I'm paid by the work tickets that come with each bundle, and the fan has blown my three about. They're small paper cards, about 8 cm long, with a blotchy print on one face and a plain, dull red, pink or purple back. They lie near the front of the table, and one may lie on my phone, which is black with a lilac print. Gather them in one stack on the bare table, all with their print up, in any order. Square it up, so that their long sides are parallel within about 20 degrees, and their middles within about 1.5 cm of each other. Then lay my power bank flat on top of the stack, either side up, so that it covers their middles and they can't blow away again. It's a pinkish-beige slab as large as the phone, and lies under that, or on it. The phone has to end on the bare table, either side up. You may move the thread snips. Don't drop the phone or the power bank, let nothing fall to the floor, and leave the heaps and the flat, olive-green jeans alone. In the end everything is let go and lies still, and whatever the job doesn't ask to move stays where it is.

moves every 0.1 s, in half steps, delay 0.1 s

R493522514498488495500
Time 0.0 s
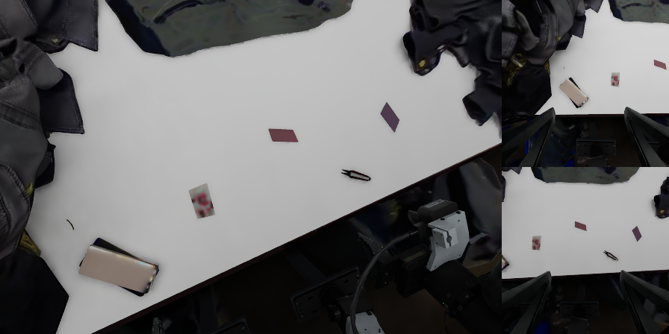C601 R575607222483589542594502533098 L473605187482587545593500538098

R487542529494476492500
R482566545490464486495
R477578551488456485495
R479558541493460489500
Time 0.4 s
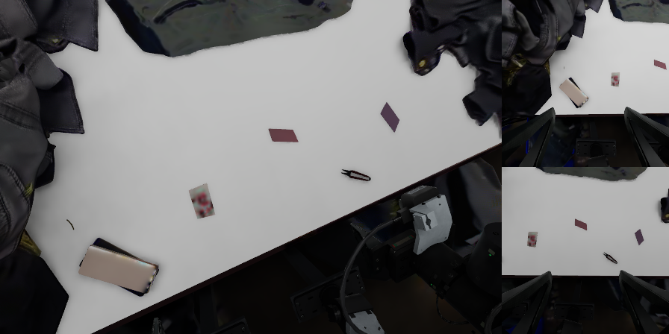C601 R574613227484591537591499542095 L473605187482587545593500538098

R478554539496458488495
R473556539496456488495
R476552532494462492500
R476562536491460488500
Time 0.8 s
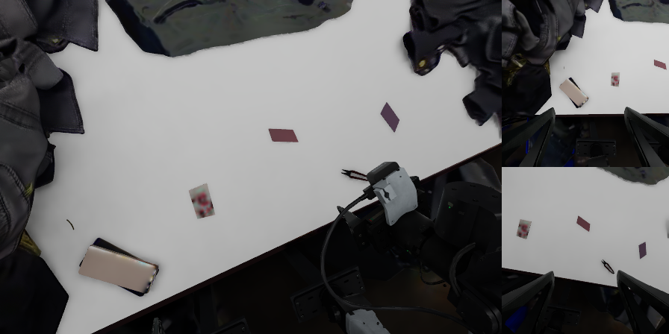C601 R571622234484594531581495558090 L473605187482587545593500538098

R478564539491458488500
R480554531493462491500
R479556535491460488495
R480556539494456487495
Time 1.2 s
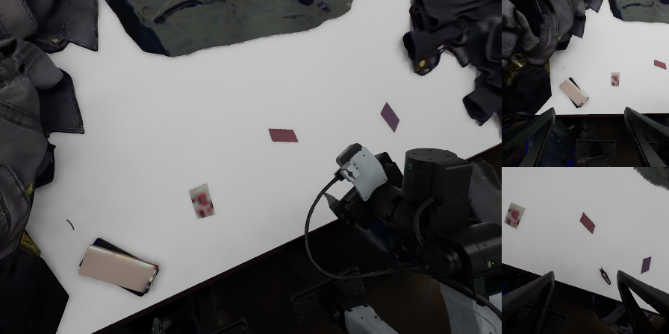C601 R568632240484596522569495572089 L473605187482587545593500538098

R480544533495462490495
R480552538493460489494
R481554540492458487495
R483544534493464489500
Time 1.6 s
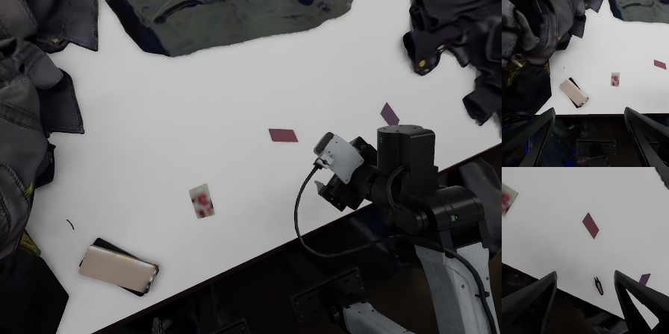C601 R565641246486598516555494583081 L473605187482587545593500538098

R484554533492462487500
R484556533490458486500
R485546529491464488500
R485556529488460485495
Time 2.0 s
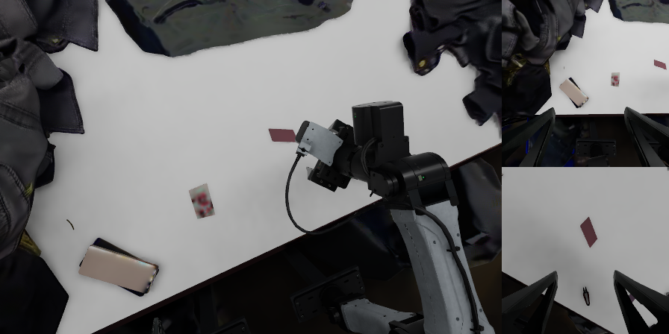C601 R562649253490599512539493592080 L473605187482587545593500538098

R486562527486456485495
R491546520488464487495
R492556512485460484494
R494558506483456483495
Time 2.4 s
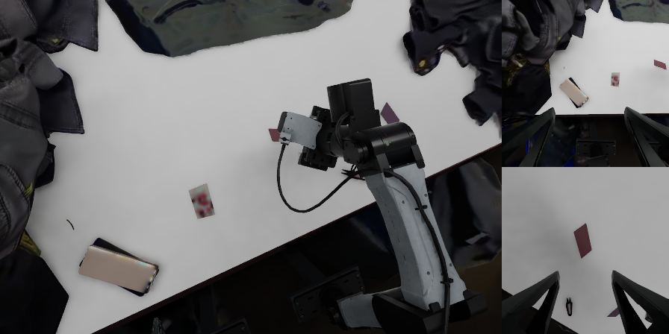C601 R560658260494600508521494598074 L473605187482587545593500538098

R492564510484462486500
R495568502485472488500
R500560494486482491500
R502538494491490495500
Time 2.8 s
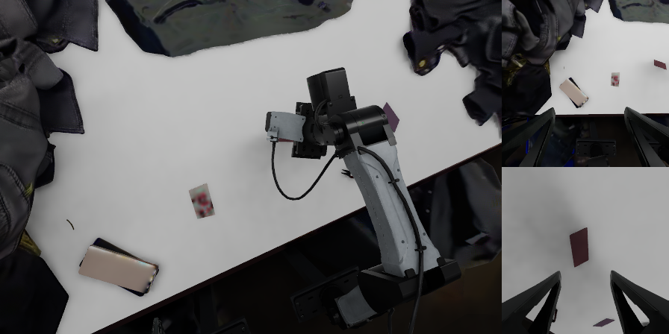C601 R558667264499600503505497600071 L473605187482587545593500538098

R500532494492494497500
R500534489492496497500
R501540485490496499500
R502544482488496498500
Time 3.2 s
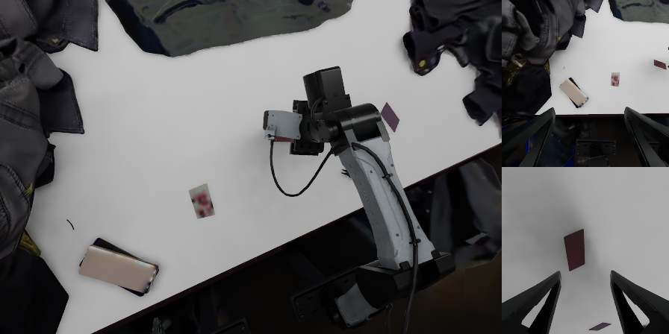C601 R558670266500600505503495600071 L473605187482587545593500538098

R500544481488496498500
R500542481488496498500
R500540481488498498500
R501538479488498498500
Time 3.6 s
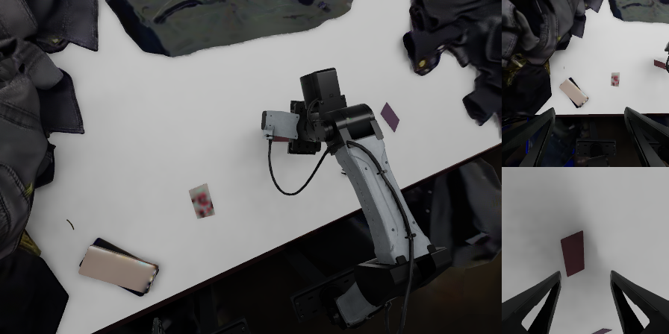C601 R558673266500600505503495600071 L473605187482587545593500538098

R502534477488498498500
R502528477488498498500
R502522477488498498500
R502522477488498498500
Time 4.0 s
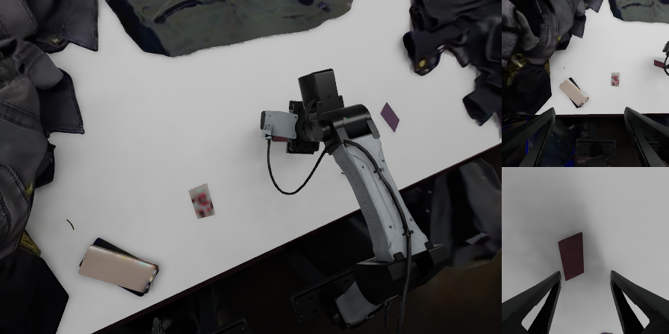C601 R558675267500600505503495600071 L473605187482587545593500538098

R502522475486498497500
R502522475486498497500
R502520475486498497500
R503512480490498499500
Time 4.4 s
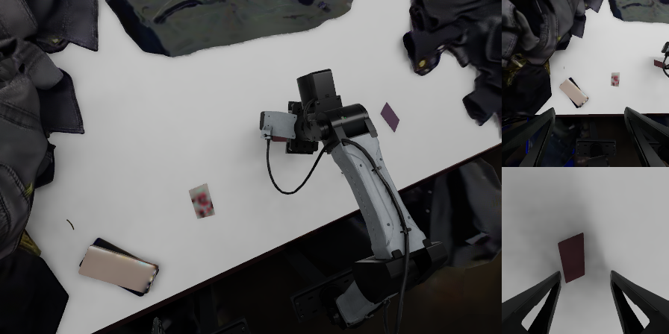C601 R558677266500600503503497600071 L473605187482587545593500538098

R503502486494498500500
R501498492
R499496496
hold
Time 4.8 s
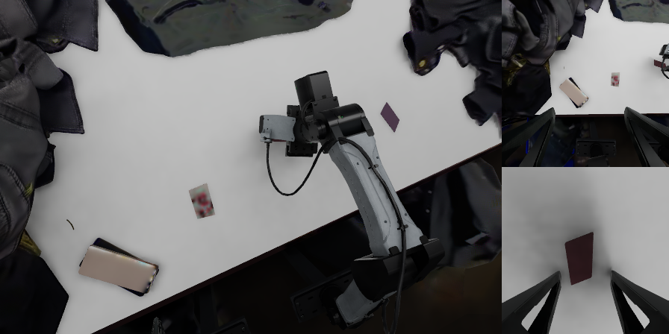C601 R558678264501600500502500600071 L473605187482587545593500538098

hold
hold
hold
R499496502
R499496502
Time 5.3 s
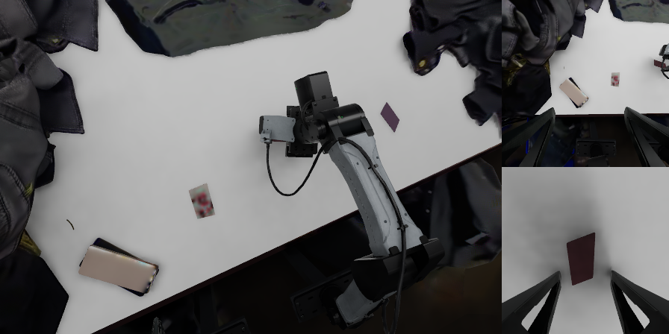C601 R558678263501600499502501600071 L473605187482587545593500538098

R499496502
R499496502
R501496504
R501496504
R499496504
R497498497
R497500490
R498504493
R498504495
R496506499
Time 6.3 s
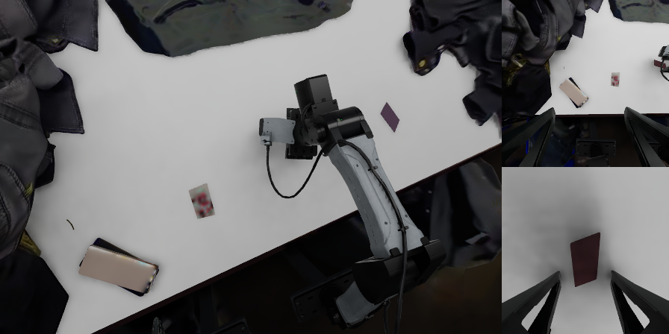C601 R558679262501600499502501600071 L473605187482587545593500538098

R496510499
R496510499501500498495
R496510499501500498495
R497508497500500500491
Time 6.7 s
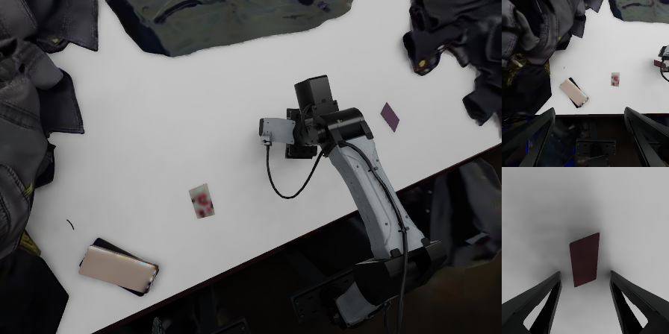C601 R558679262500600500502500600068 L473605187482587545593500538098

R497508497500500500491
R496508499500500500491
R498508499499500497491
R498508499499500497491
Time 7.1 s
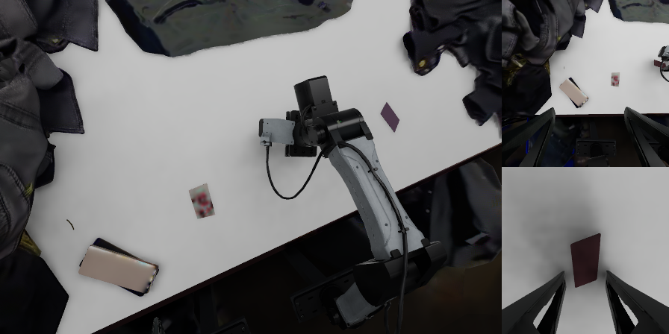C601 R558679262500600500501500600055 L473605187482587545593500538098

R500508500500502500491
R502508501500502500491
R502508501498502499491
R504508501498502499491
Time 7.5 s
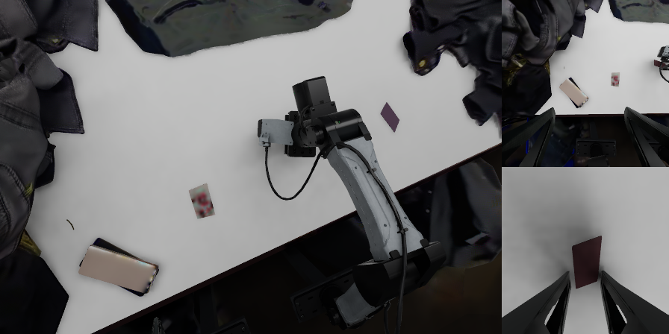C601 R557679262500600500501500600042 L473605187482587545593500538098

R504508501500502500491
R502508501501502498491
R500508500501500498491
R502508501499500497491
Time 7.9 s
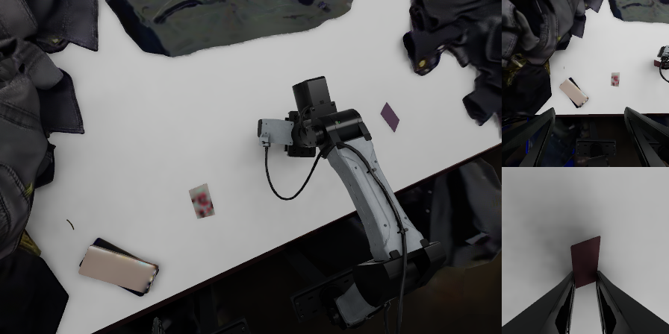C601 R557679262500600500501500600031 L473605187482587545593500538098

R504508501499500497491
R504508501501500498495
R502508501501500498495
R502482501500500500495 L510512512497494484500
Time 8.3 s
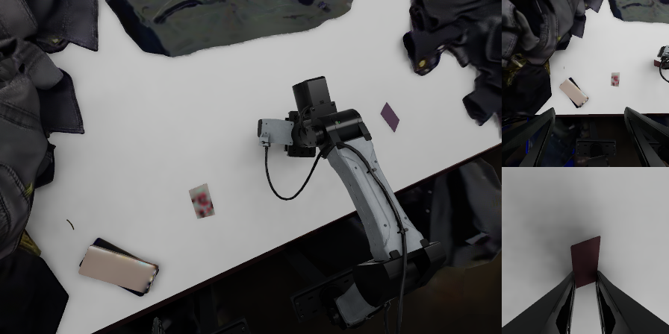C601 R557679262500600500501500600031 L473605187482587545593500538098

R500456500498500499506 L520524526494490470500
R487430493499498502500 L526530533493486459495
R476406485501498503500 L535528534495486456495
R474410478501498504500 L536516524499488461500
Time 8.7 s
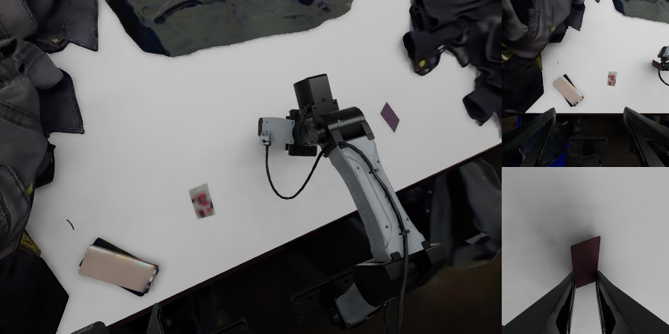C601 R557676262500600500501500600031 L474610191490591540590491543095

R470414472504490518500 L539512527498486459500
R470412477509484533500 L542516532498486453500
R464412476514480545500 L546522538495484447500
R460418481518476551500 L548528538494482445500
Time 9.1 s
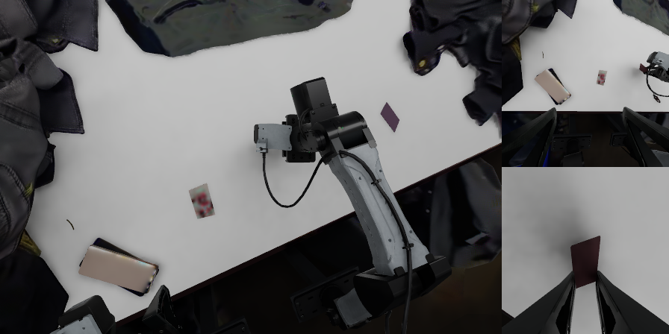C601 R552671258494600499497501600031 L477614195505593538583476550094

R452424487519474554500 L550524537493482442495
R445428487520472556500 L552522538495482443495
R439428487522470557500 L552522540494482440493
R436426483523470559500 L552522540494482440500
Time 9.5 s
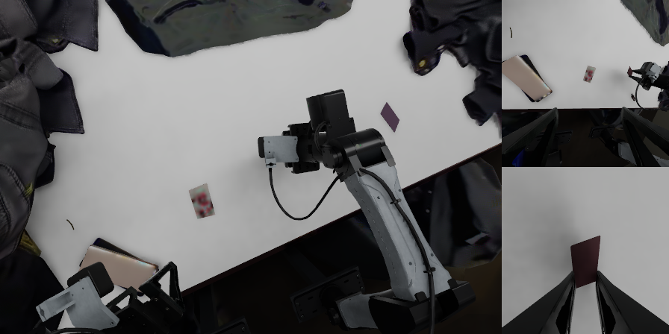C601 R547666254473596500487496599031 L482620202524591535570459559088

R435424485525472560500 L551524542494482440500
R433422485525472560500 L551526542494482440500
R433420485525472560500 L551528542492482440500
R434418483525472562500 L551526542492482440500
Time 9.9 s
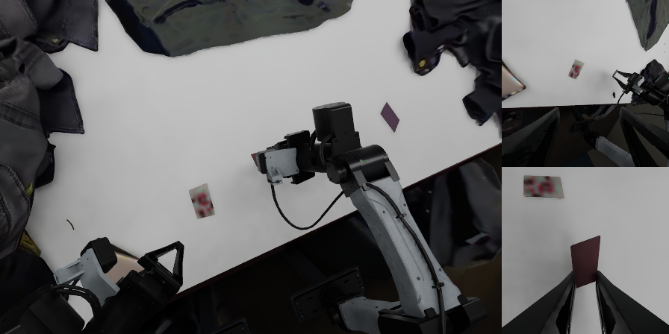C601 R540663249451587501478487597031 L487625208543583535551446566085

R435418481525472562500 L548526543492482440495
R437416480525472562500 L548524543493482438495
R437414480525472562500 L548522545493482438493
R437412480526472563500 L548520545493482438500
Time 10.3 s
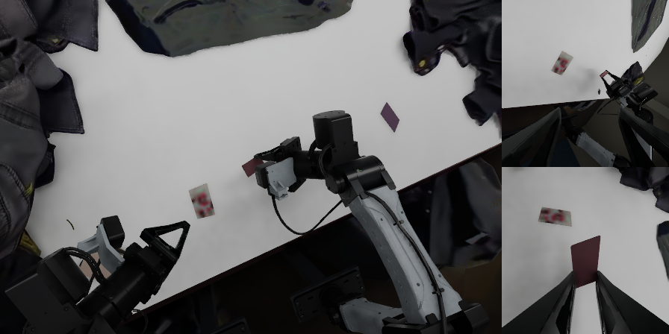C601 R532660245432573498472476593031 L492631214559572537530438572080

R436412477526472563500 L548518545493480438500
R437410473526470563500 L547514542493480438500
R439410474525472560500 L543510541493480438500
R439410474526472558500 L541506540493482436500
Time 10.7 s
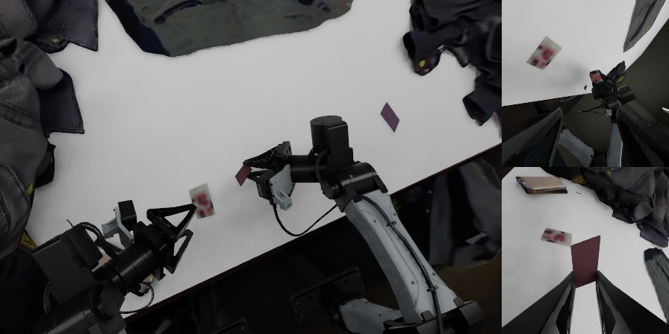C601 R525657241417555494470464588031 L498637220572557540507437577077

R449416477524476551500 L540504538493482436495
R458420481522480546500 L540502536491482435495
R471426487518484538500 L544498537495486447495
R478430490514486531500 L546492538497492461500
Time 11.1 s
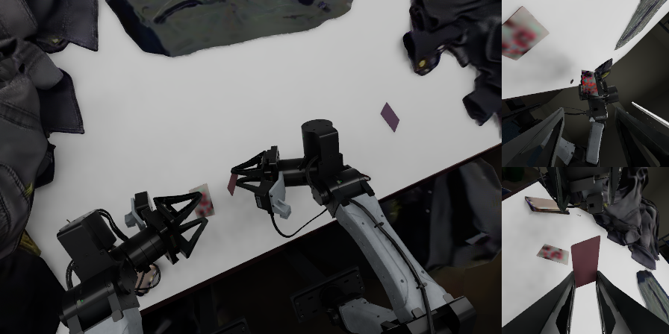C601 R518653238408539489470453583031 L503641225580539546483442580072

R483434494512490526500 L544484537503496473500
R486442491510492520500 L530474528505498480500
R488448492507492515500 L526468518505498485500
R492450493506494513500 L524462511506500489500
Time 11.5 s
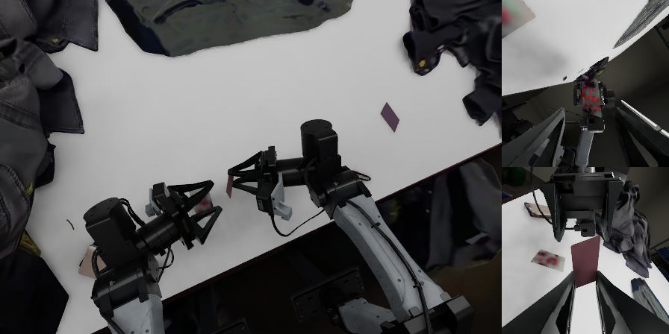C601 R516651237406532487471448580031 L509644230582532548474447581070

R492450493506494513500 L526462505505500491500
R493450495506494513500 L529464502505502493500
R494450494506494513500 L528470499505502493500
R493454495507494511500 L523474500504502495500
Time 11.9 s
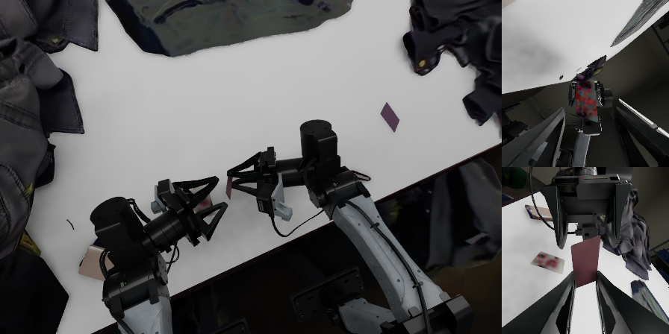C601 R516650237406530486471447580031 L512642232582530549472446580070

R494462498507496509500 L523476500504502495500
R496476501504498506500 L518476498
R497492501 L512478496
L508480494
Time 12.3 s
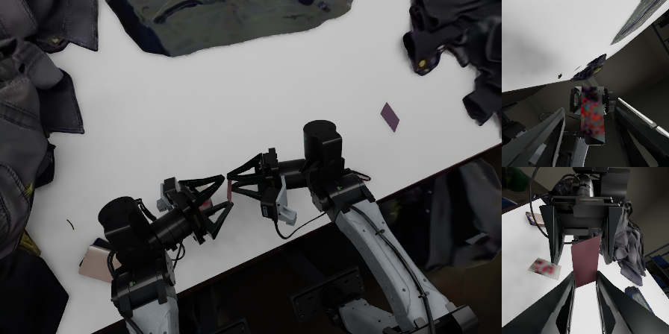C601 R515645236405526485472444578031 L514642232582529549471446579070

L506480494
L507482492
L507482492
L506484494
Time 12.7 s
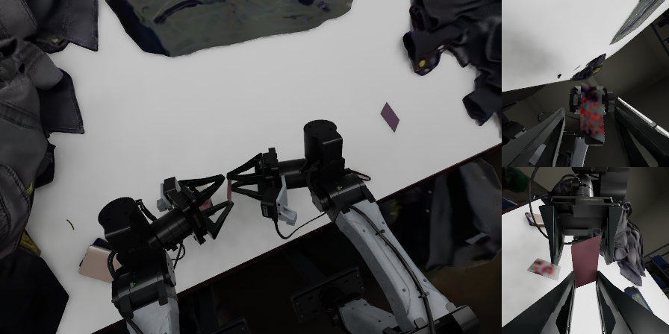C601 R515644236405525485472443578031 L514641232582528549471446579070

R501504503 L506490496
L506496496
L503498497
R502504501 L503498497
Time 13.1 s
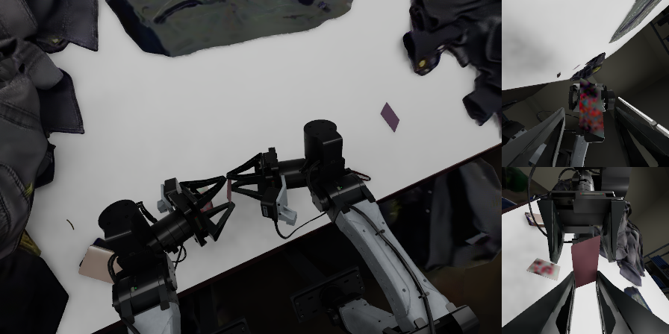C601 R515644236404525485472443578031 L515640232582528549471445579070

R502504501
R500504500
R502504501
R502504501
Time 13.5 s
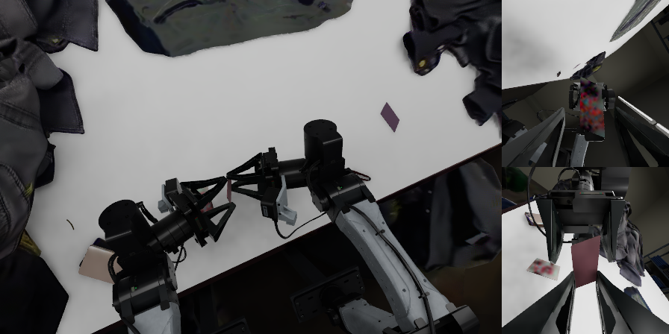C601 R515644236404525485472443578031 L515639232583527549471445579070

R500504500
L503488503
L506474506
L506474506
L501476509
L497482509
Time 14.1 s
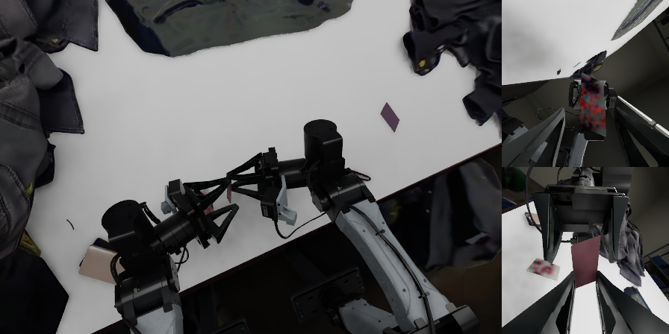C601 R515644236404525485472443577031 L516638231584527548471447580070

R502504501 L494488511
L494488511
L494488511
L495490509
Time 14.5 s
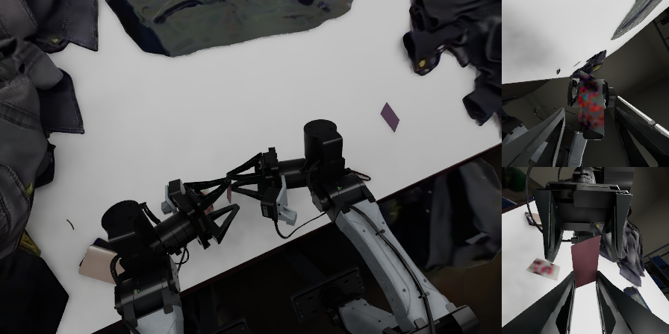C601 R515644236404525485472443577031 L516637232583527548471447580070

L496496505
L497500503
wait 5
L497506497
L496508492
L498508493
L498508493
L498508493
L498508493
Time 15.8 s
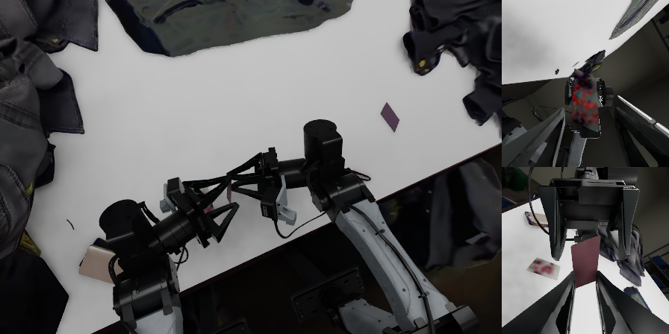C601 R515644236405526485472443577031 L516636232583527549471446579070

L498508493500500500495
L500508494500500500495
L500508494500500500491
L499506496500500500491
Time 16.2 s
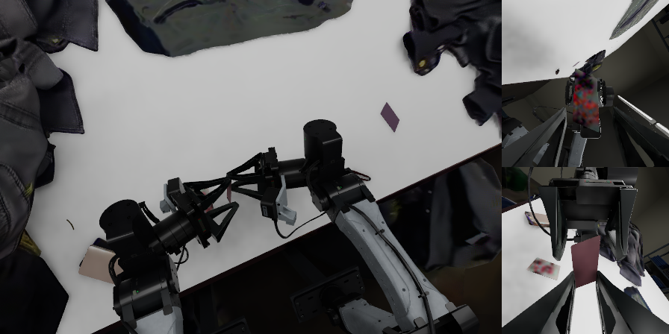C601 R515644236405526485472443577031 L516636232583527548471446579064

L499502497500500500491
L498500499502500501491
L498500499500500500491
L498500499500500500491
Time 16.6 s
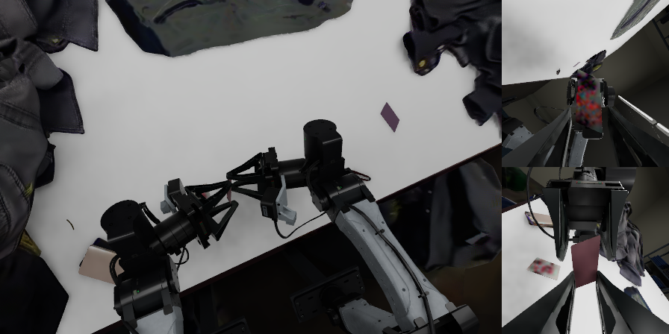C601 R515644236405526485472443577031 L516637232583527548472446579050

L498500499500500500491
L500500500500500500491
L501500498498500499491
L501500498498500499491
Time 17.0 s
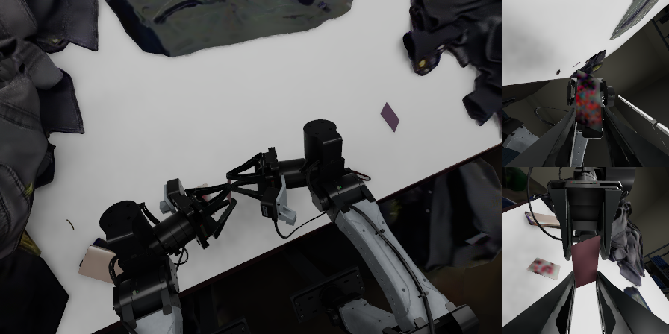C601 R515644236405526485472443577031 L516637232583527548472445579037

L501500498498500499491
L500498500500500500491
L500498500500500500491
L500498500500500500495
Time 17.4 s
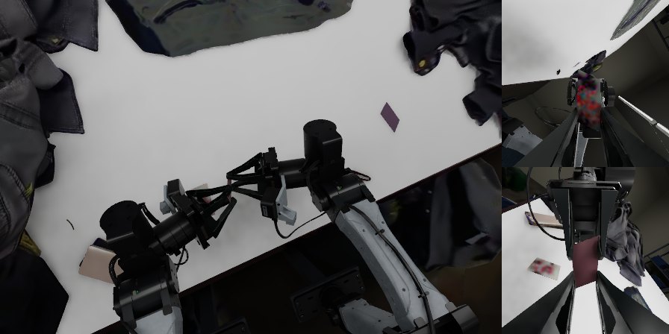C601 R515644236405526485472443577031 L516637231583527548472446579031

L500498500500500500495
R500500500500500500521 L500498500500500500495
R498500499500500500521 L500498500500500500506
R500500500500500500513
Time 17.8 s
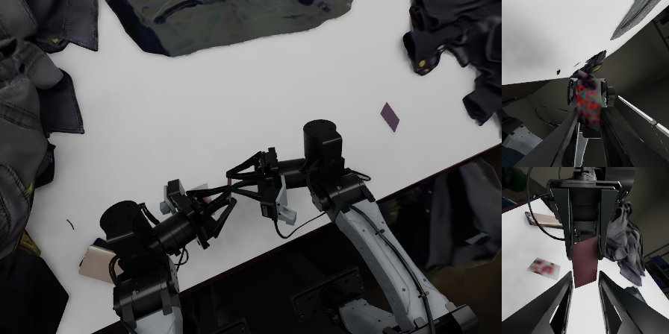C601 R515644236405526485472443577044 L516637231583527548472446579031

hold
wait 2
R524496504 L484518496
R550492509 L468538489
R574496518495508496500 L471544487504504512500
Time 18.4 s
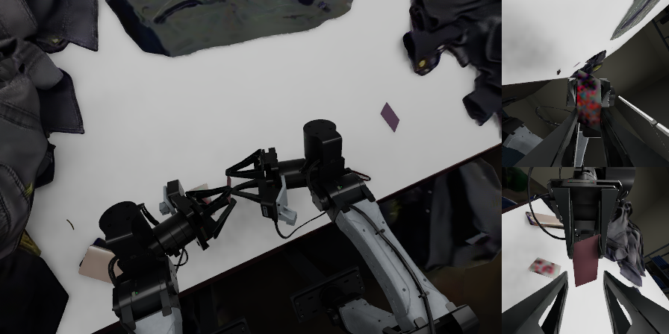C601 R516644237405526485472443577051 L515637231583528549472445579031

R591500520489514494500 L485546488505510523500
R571504504487512495500 L503538492503512522500
R566506505483516494500 L506532496504514529500
R569508510480522491500 L506536496502514535500
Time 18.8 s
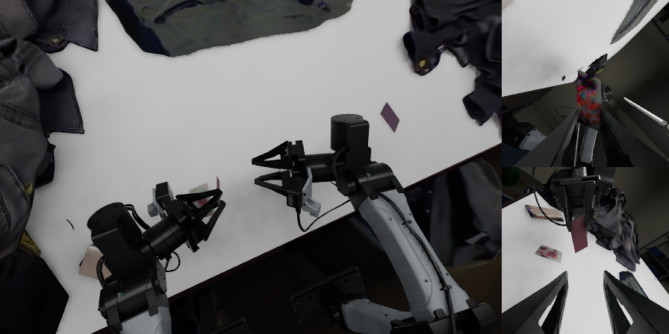C601 R528645242405529492477446581051 L511640229581533549479440577031

R566508511483522489500 L503536497501514532500
R576510514481526487505 L508540496501514534500
R577512511478528486505 L508544494501514534500
R575510510478528486500 L508544494501514534500
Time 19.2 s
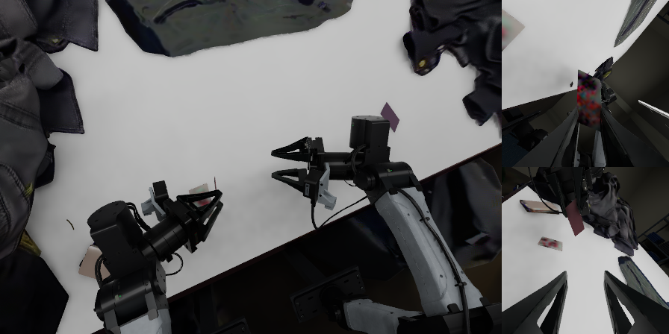C601 R539647246406533501484453587054 L511642229577544546493434575031

R581508512477528487500 L506538496502514537500
R583506513478530486500 L504534499505514540500
R578504513479528486500 L504530499505514538500
R581504518479528486505 L504526499507514539500
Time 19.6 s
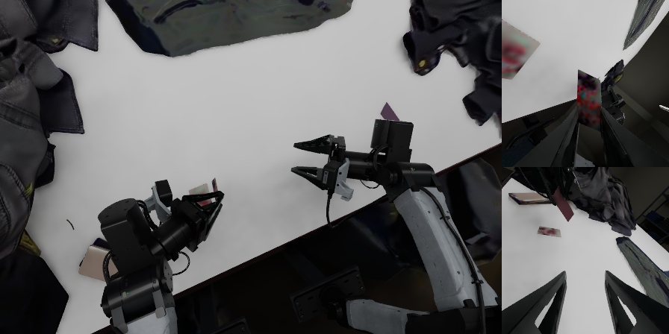C601 R552651249409540511495463593055 L511646227571556542509433574031

R582502521479528486505 L503520499509514541500
R577504521481528487500 L501516498509514539500
R580512520477530487500 L503514499509514539500
R581518518475530487500 L501518498509514541500
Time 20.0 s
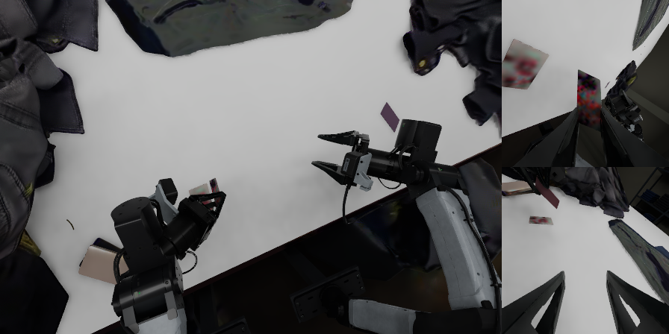C601 R565651254415547522507470595059 L512649227563566540525433570031

R578518519474530489500 L501520496509512539500
R582520521474530489500 L501522496509514541500
R582522519472530488500 L502526494509514541500
R579520518474530489500 L501528498509512541500
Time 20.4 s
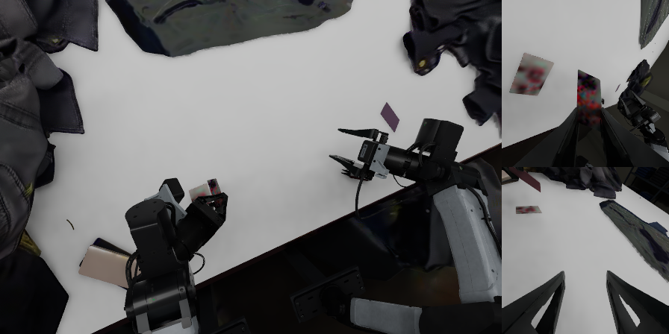C601 R578654258422555529520477595059 L512650226554575540541436565031

R581520516475530487506 L499532496509512541500
R583520517475532487506 L499530497510512542500
R581520518474530489500 L497526501511512540500
R584522520474532489500 L497524503510512542500
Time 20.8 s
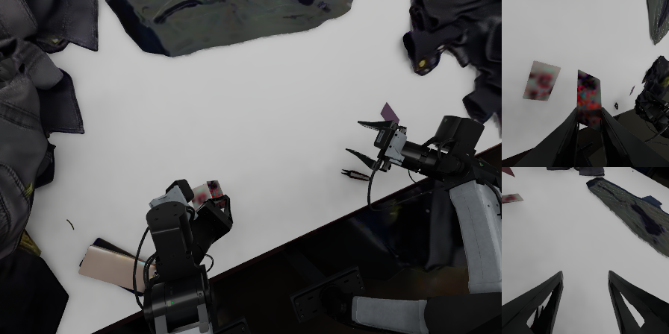C601 R590656262431563535533484593065 L513654225542582539556443560031

R585522518474532489500 L496524505512512543500
R579520516476530489500 L495524502511512540500
R582520514474532489500 L495524502510512542500
R586522516474534489500 L494524504512512543500
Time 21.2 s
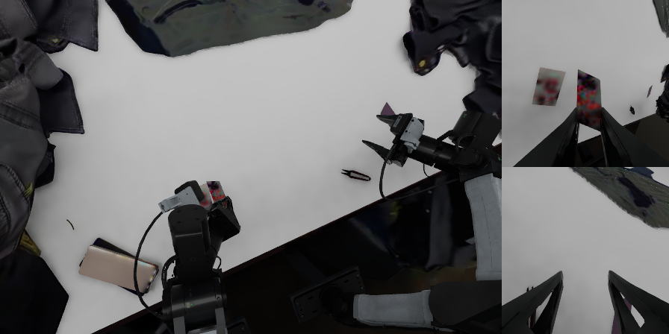C601 R603659267441571539546490588065 L513657224530587540569451553031

R582522514474532489500 L496522505513510541500
R584522515474532489506 L496522505514512543500
R579522511476532489506 L494518506514512543500
R569518508478528490500 L493516508515510541500
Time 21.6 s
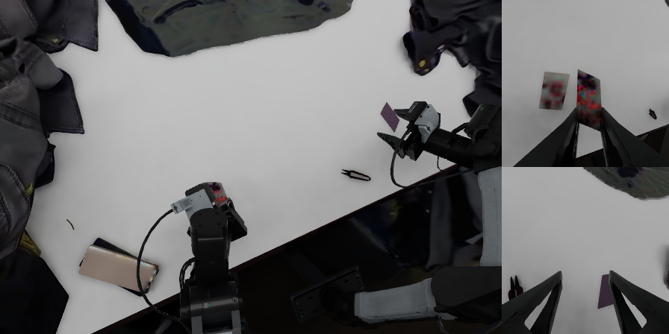C601 R616662271452578540558494581069 L514660222518589542580462546031

R561516503479524493500 L492516510514510543500
R550514503483522494500 L492516510515510541500
R542514500484518496500 L492514510514508539500
R531512496486514497500 L490508509512506532500
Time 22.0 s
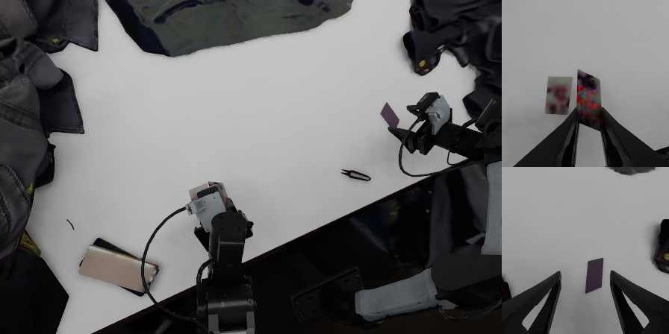C601 R625664274460583539567497574070 L514663222505589545589475539031

R529510497488512498500 L490506511513506530500
R523508495490512499500 L492504510513506530500
R525506496492510499500 L495508507512506532500
R525506496492510499500 L497508508512506532500
